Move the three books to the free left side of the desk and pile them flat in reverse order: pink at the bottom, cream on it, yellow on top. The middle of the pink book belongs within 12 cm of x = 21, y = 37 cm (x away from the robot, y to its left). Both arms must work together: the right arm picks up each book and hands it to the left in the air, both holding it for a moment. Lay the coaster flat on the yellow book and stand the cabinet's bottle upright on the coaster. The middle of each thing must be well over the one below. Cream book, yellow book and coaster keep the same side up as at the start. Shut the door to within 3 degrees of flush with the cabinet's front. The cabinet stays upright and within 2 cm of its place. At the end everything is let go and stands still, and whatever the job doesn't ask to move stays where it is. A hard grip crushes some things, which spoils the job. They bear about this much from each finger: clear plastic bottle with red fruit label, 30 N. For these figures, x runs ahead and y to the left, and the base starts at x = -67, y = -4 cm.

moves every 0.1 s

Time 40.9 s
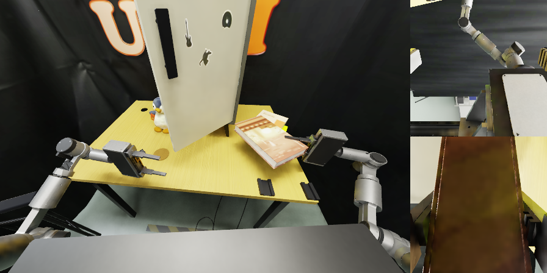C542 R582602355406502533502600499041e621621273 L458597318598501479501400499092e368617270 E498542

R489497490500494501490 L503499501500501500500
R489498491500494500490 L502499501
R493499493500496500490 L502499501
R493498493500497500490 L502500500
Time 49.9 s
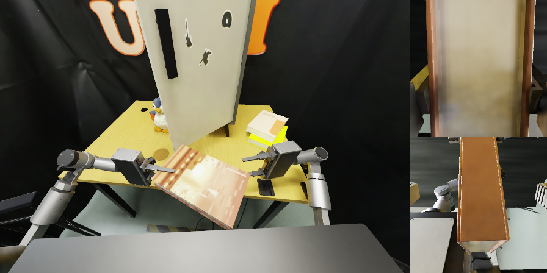C542 R527598316402501480501600500091e593629271 L470597310599502484502400499041e371622262 E498542

R508500504499502500500 L488500494500497500490
R505500506499503500500 L488501494500497500490
R504499507498504500500 L488501494500497500490
R504499507498504500500 L488500494500497500490
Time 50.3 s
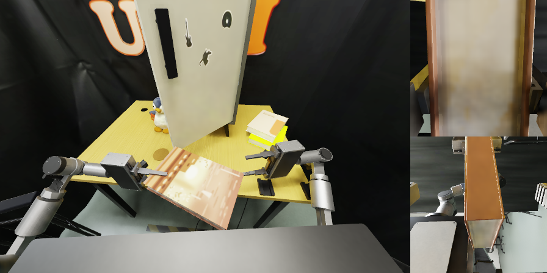C542 R529597318401500485501600498091e594629271 L465597307599502489502400499041e367623255 E498542

R505500507498504500500 L487500493500497500490
R505500506498504500500 L488500493499497500490
R505499506498504500500 L488501494499497500490
R504499506498504500500 L488501494500497500490
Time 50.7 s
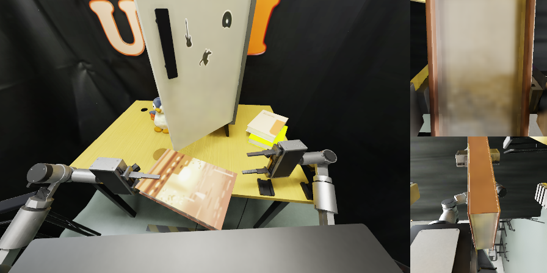C542 R531597321401500490500600495091e595629270 L460597305600502493502400500041e364623249 E498542

R504500507498504500500 L488500494500497500490
R503500507498504500500 L488500494500497500490
R503499507499504500500 L488501494
R503499507499505500500 L488501493500497500490
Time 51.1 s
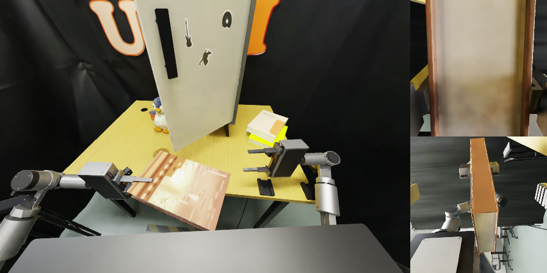C542 R533597324400500497500600493091e595630268 L454598302600502497502400499041e361623242 E498542

R504499507498505500500 L487500493500497500490
R504499507498504501500 L487500493500497500490
R503500507498504501500 L488500494500497500490
R503500507498504500500 L489501494499497500490
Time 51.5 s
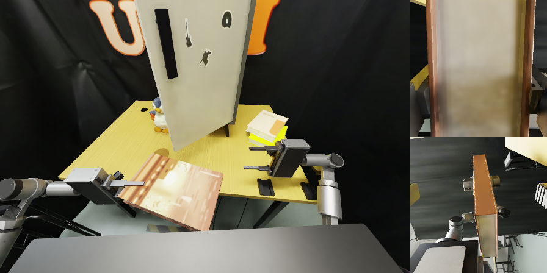C542 R534597327400499503499599490091e596630266 L449598299600502502502400500041e359622234 E498542

R503499507498504500500 L488501494499497500490
R504499507498505500500 L487500495500497500490
R504499507498505500500 L487500495500497501490
R504499507498504500500 L488501495500497501490
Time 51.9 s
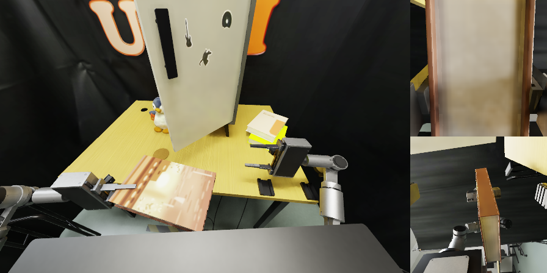C542 R536597330401499510498599487091e596631265 L444598297600502507502400500041e358621228 E498542

R504500508498505500500 L487501495e503500487
R503500508498505500500 L487500495500498500490
R503499507497504500500 L487500496500497500490
R503499505498503500500 L491500497
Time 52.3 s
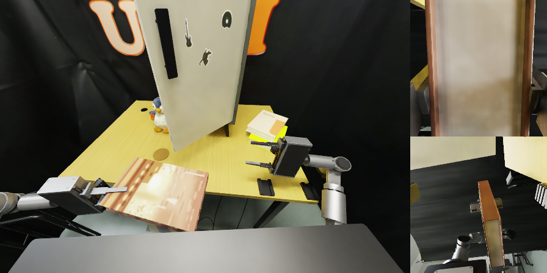C542 R537597334401500517497599484091e596631263 L438598295599502510502400500041e359621222 E498542

R503499506499504500500 L491501498499498500490
R504499508498505500500 L488501499500497500490
R504499508498505500500 L487501499500497500490
R504500508498505500500 L487501499499497500490
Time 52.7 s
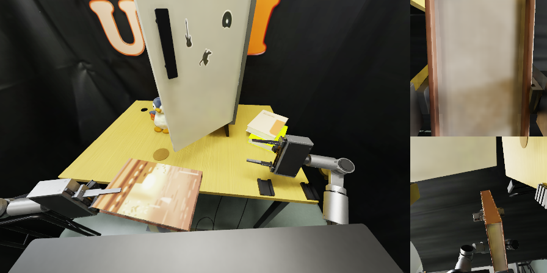C542 R539597337403500524496598482091e596632262 L433598295599502514502400500041e359620219 E498542

R504500508497505500500 L486501499500497500490
R504499508497505500500 L486501498500497500490
R503499507499504501500 L489500499
R504499507499504501500 L489501501500498501490
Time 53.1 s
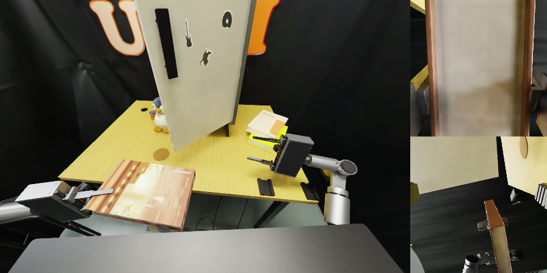C542 R541596340405500531494598479091e595632261 L428599294598503518503400500041e359619215 E498542

R504499508497505500500 L487501502500497501490
R504500509497506500500 L487501503500497500490
R504500508498506500500 L487501503500497500490
R504499508498505500500 L486501503499497501490
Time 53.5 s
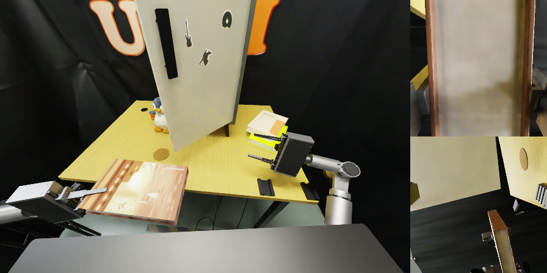C542 R542596344408502538492597476091e594633259 L422599296597503523503400500041e358618214 E498542

R504499509498505500500 L487501503499498501490
R503500507498504500500 L491501502
R503500506498504500500 L491501503500498500490
R504499507498504500500 L489501505
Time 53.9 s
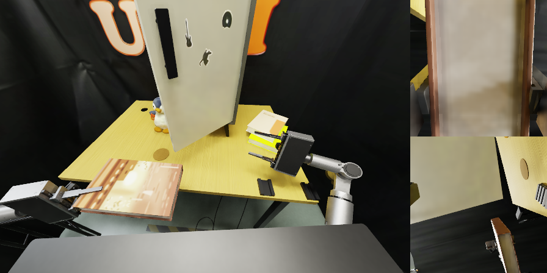C542 R544596347410503544490596474091e594633258 L417600297597504525504400501041e357617213 E498542

R504499508498505500500 L487501507500498501490
R504499509498505500500 L488501507500497501490
R504500509498505500500 L488501507
R504500508498505500500 L488501507500498500490
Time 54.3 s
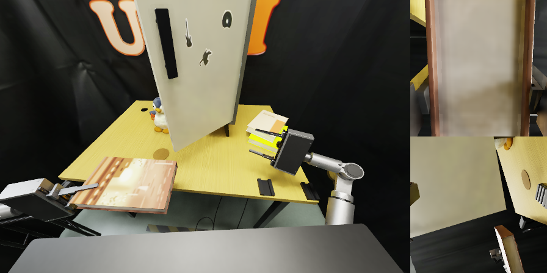C542 R546596351414504551488595472091e593633258 L412600300596505529505400502041e356617215 E498542

R503499507498505500500 L489501506500498501490
R504500507498505500500 L490501507
R504500507498504501500 L490501509500498501490
R503500508498504501500 L489501510
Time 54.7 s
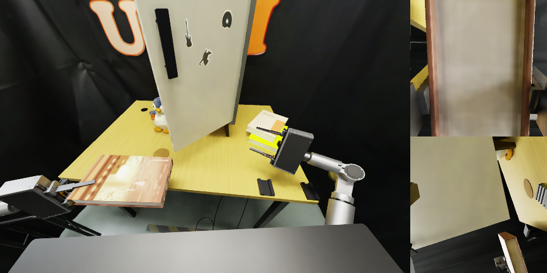C542 R547596354418505556485594470091e591633257 L408601303595506531506400502041e355616216 E498542

R503500508498504500500 L489501509500498501490
R503499507498505500500 L490501509
R503499507498505500500 L490502509499498501490
R503500508498504500500 L490502510
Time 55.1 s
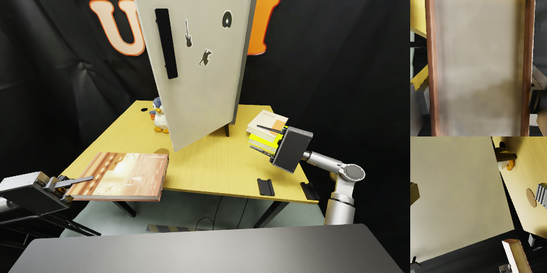C542 R549596357422507562483593468091e590633257 L403602307594507534507400503041e353615219 E498542

R503500506498503500500 L492501508
R503500506498504500500 L492501508500498501490
R503499508498505500500 L491501509
R503500509498505500500 L490502510500498501490
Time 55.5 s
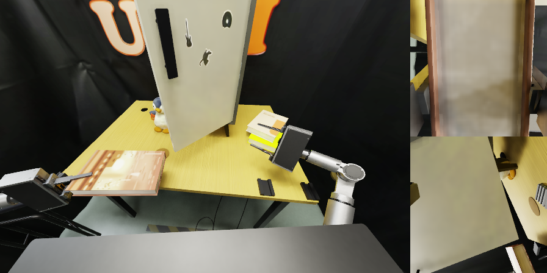C542 R550597361426509567481592466091e589633257 L399602311593508536508400503041e351614221 E498542

R503500508498505500500 L490502510500497501490
R503500508498505500500 L490502510
R503500508498504500500 L491501510500498501490
R504499508498504500500 L491501510500497501490
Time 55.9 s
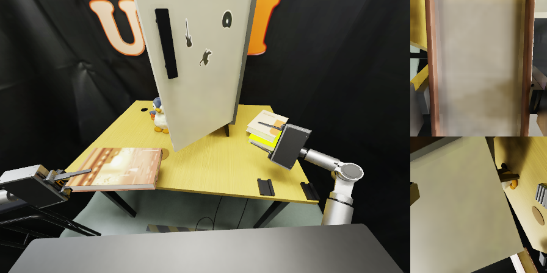C542 R552597364431511571478591465091e588633258 L395603315591509540509400504041e350613223 E498542

R502499505499503500500 L494501506
R502500506499504500500 L495501506500499500490
R503500509498505500500 L492501509500497501490
R503500510498505500500 L491501511499496501490
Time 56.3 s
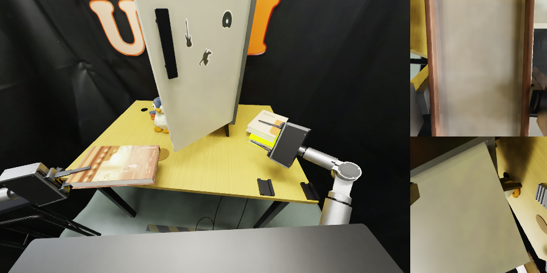C542 R553597367436513576476590464091e586633258 L392604319590510543509401504041e349613224 E498542

R504500510498506501500 L491502511499497501490
R504500509497506501500 L491502511500497501490
R503500509497505500500 L491502511500496501490e502502505
R504500511498506500500 L491502511500496501490
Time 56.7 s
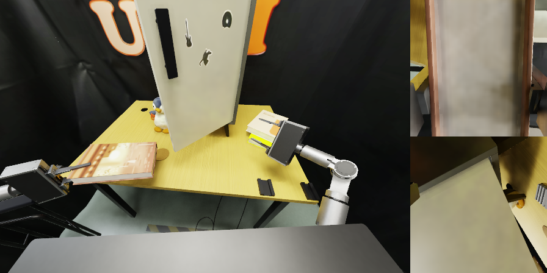C542 R555597372443516580472589463091e583632260 L388605323587512548510401505041e349613225 E498542

R504500513498507500500 L491502511500495501490
R504500512497507500500 L492502511499494501490
R504500512497507500500 L492503511499494501490
R504500512497506500500 L492503510500495502490
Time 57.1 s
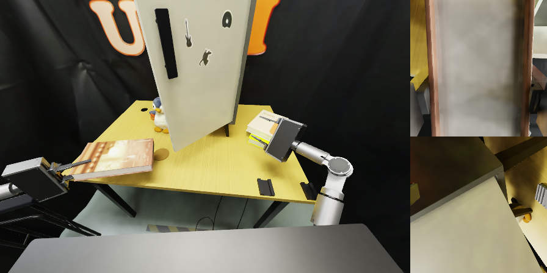C542 R557598377451519585468587462091e579631262 L385606328583513555511401507041e350613225 E498542

R504500513497507500500 L492503510500495502490
R504501513497507500500 L494503510499494501490
R504501513497507500500 L494503510499493501490
R504500513497508500500 L493503510500493501490
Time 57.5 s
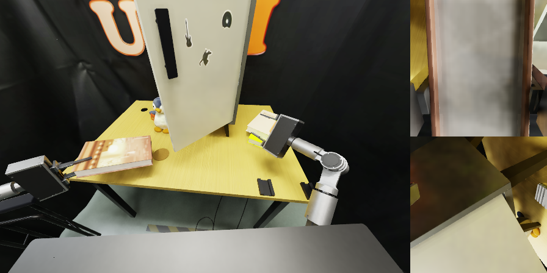C542 R559598383461523589464585462091e575629265 L382608333577515562513401509041e351614224 E498542

R503500511498506500500 L495503508500494501490
R503501511498506500500 L496503507500494501490
R504502513497507501500 L496503508500493501490
R504501513497507501500 L496503508499492501490
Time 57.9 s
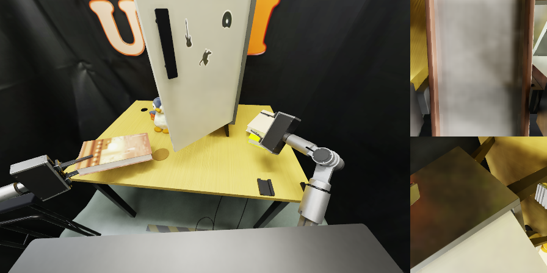C542 R561599388470526592459583463091e570627268 L380609336570516570513401510041e354616221 E498542

R504500513497507500500 L497503508499492502490
R503500511497506500500 L497503507500493502490
R503500512497506500500 L497503507500493501490
R503501513497507500500 L497503507499493501490
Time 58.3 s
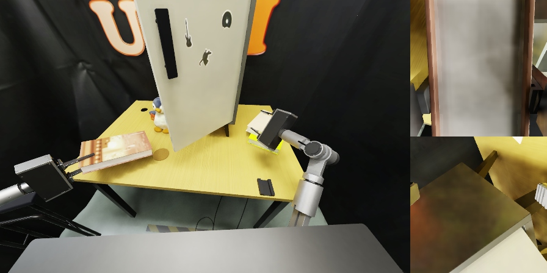C542 R562600393480531593456582463091e565624271 L379610339561518577513402513041e357618218 E498542

R503501514497507500500 L496503507500493502490
R503501513497507500500 L496504508500492502490e511507496
R503500512498506500500 L497503507499493501490
R503501512498506500500 L497503506500493501490
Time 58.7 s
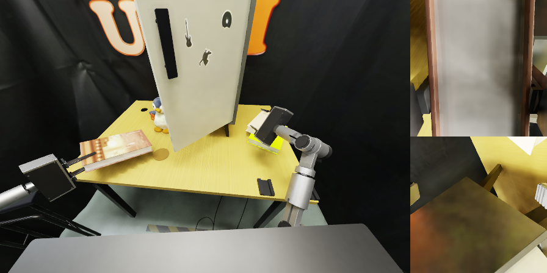C542 R564600399489535593452580465091e561621275 L377612342552520583514402515041e360620216 E498542

R503501513497507500500 L497503507500492501490
R503501513497507500500 L497503508499492501490
R503501513497507501500 L497503508500493502490
R503501512497506500500 L496503507500493502490
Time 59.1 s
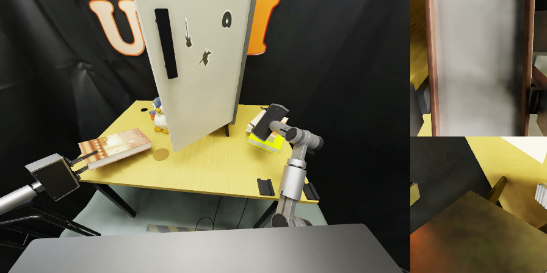C542 R565601404498539592448578466091e556616279 L376614346542521588513402517041e364622215 E498542

R502501512497506500500 L496502507500493501490
R503501513497507500500 L496502507500492502490
R503500513497507500500 L497503507500492502490
R503501513497507500500 L497503508500492502490
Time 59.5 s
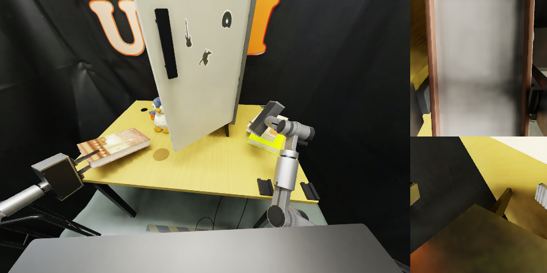C542 R567602410508543590444577468091e553611283 L375616349531523592513403519041e369625214 E498542

R503500512498506500500 L496502507500493501490
R503500512498506500500 L496501507500493501490
R503501511497506500500 L497501507500493501490
R503500511497506500500 L497501507500494502490
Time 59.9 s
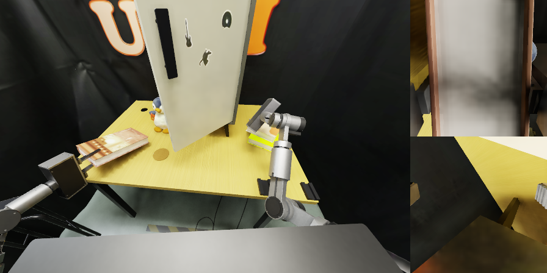C542 R568603415516547587441575471091e552606288 L373617351522524595512403521041e377629217 E498542

R503500510498505500500 L497500506500494502490
R502500509498505500500 L497500505500494501490
R502500508498505500500 L497500505500495501490
R502499506499503500500 L498500504500496501490
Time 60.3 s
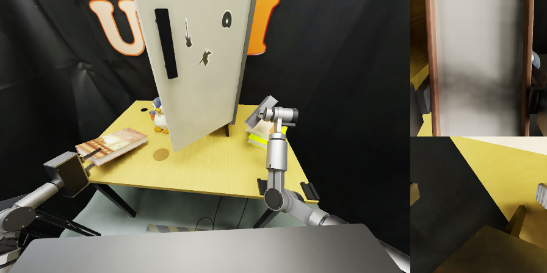C542 R569603418522549584439574473091e551601292 L372618353514525596512403523041e384632220 E498542

R502500506499502500500 L499498502
R502501506499503500500 L499498501
R502500506499503500500 L499498501
R501500505499503500500 L499498500
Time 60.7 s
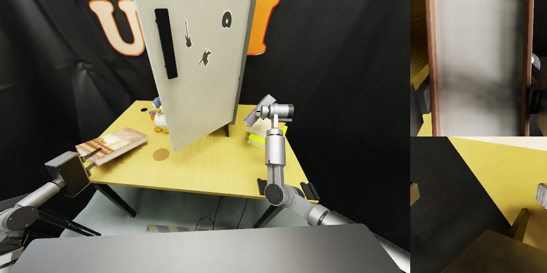C542 R570604421525551582437574474091e552599294 L372618354513525596511403523041e386633221 E498542

R501499504499503500500 L499498500
R501499504
R502499504499502500500
R502500504
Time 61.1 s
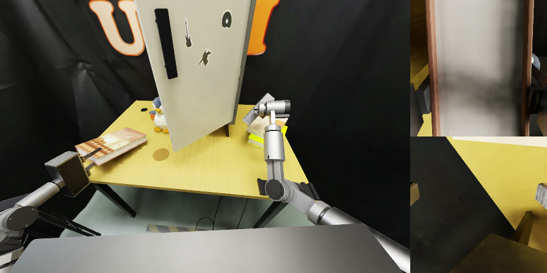C542 R570604422528552581437573475091e552596297 L372618354513524596512403523041e386633221 E498542

R501500504499502500500
R501501504499503500500
R501500504
R501499504499502500500
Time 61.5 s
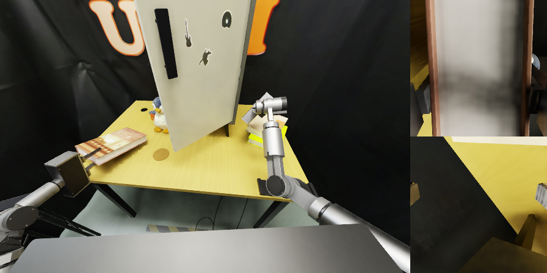C542 R570604424531553579436573476091e553594299 L372618354513524596512403523041e386633221 E498542

R502500504
R502499504499502500500
R501500503
hold
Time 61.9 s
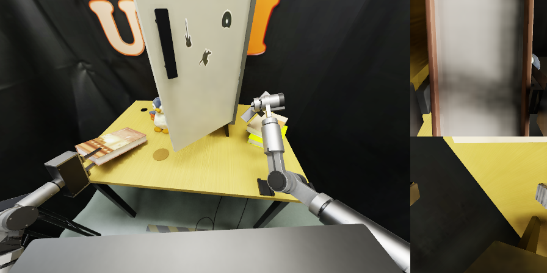C542 R571604426532554578435573477091e553591301 L372618354513524596512403523041e386633221 E498542

hold
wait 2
R500505500 L500503500
R500512500 L500507500
R500515500 L500510500
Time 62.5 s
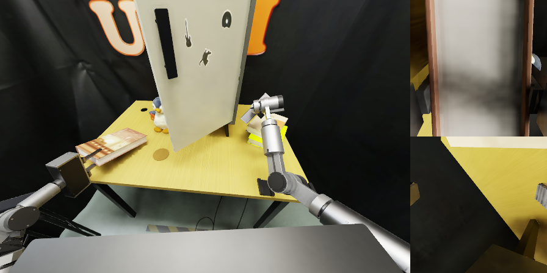C542 R571608426532554578435572477091e554593300 L372620354513524596512403523041e386633220 E498542

R500511500 L500508500
R500510500 L501507500
R500512500 L501508500
R501514500 L500509500
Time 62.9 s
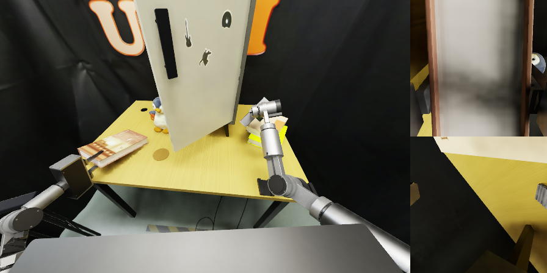C542 R571613426533554578435572477091e554595299 L372623354513524596512403523041e387633219 E498542

R501511500 L500507500
R505505496500498500500 L501506500498500501540
R509501493500496500500 L501504501497501502540
R510501492500496500500 L501504501496500502540
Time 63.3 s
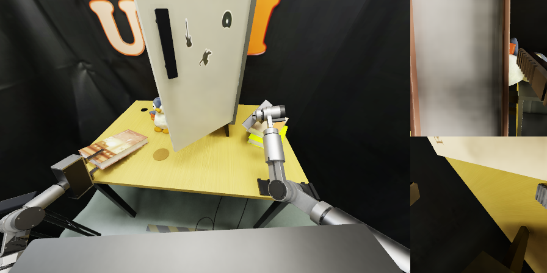C542 R573614424529553580436573475091e555599297 L372624354512526596513404524065e387633220 E498542

R510500492500496500500 L501504501496500502533
R511501492499495500500 L500504501496500502519
R512502491499495500500 L501504501496500502506
R509501494500497499500 L501503501
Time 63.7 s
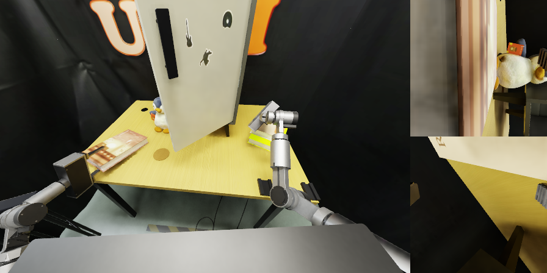C542 R577614421524553581438572471091e557604294 L372625355511531595515405529091e387633223 E498542

R509500495500496499500 L501503501497500501500
R511500494500494500500 L501504501496500502500
R513502493500493500500 L501504501496501502500
R513501493499493499500 L501505501496500502500
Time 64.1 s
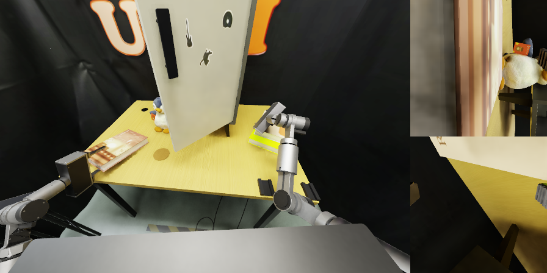C542 R581614418516553583441573465091e561607292 L372626355510535593518407533092e387633226 E498542

R513500493499493499500 L501504501496500502500
R510501495500495500500 L501504501497500501500
R511501496500495500500 L501503501497500502500
R512500495500493499500 L501504501496500502500
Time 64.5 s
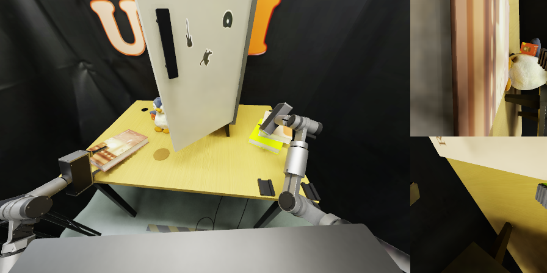C542 R585614417510553584443573461091e565610292 L373627356509539592519409537092e386633228 E498542

R514501495500493499500 L500504501495500502500
R515501495499494500500 L501504501495500502500
R514501495499493500500 L501504501496500502500
R510501496500495499500 L500504501497500502500
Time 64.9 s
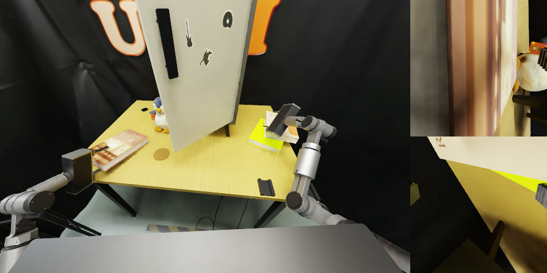C542 R591614414500554584449572454091e572612293 L373628357508545589522412543092e385633232 E498542

R505500498 L498502495
L495502489
L493503487
L493503486
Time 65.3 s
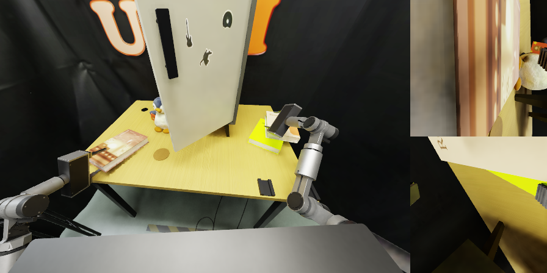C542 R592614414500553585449573454091e573612293 L371628353508546589523413543092e384633229 E498542

L493502486
L494502487
L494503487
L493502487
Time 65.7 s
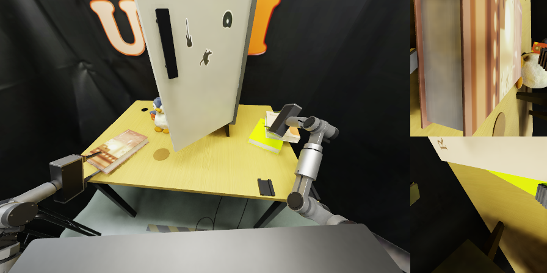C542 R592614414500553585449573454091e573612293 L369628348508546589523413543092e382632224 E498542

L493502487
L494502487
L494503487
L494503487
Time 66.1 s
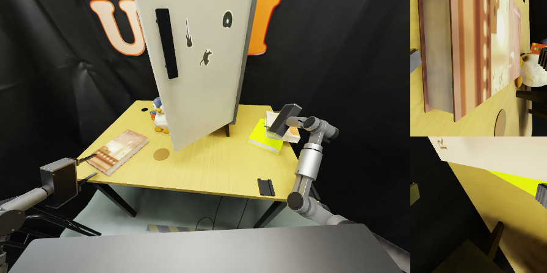C542 R592614414500553585449573454091e573612293 L366627343508545589523412542092e381631219 E498542

L497503492e503500496
L499499496e502501503
L499494498
L499494498
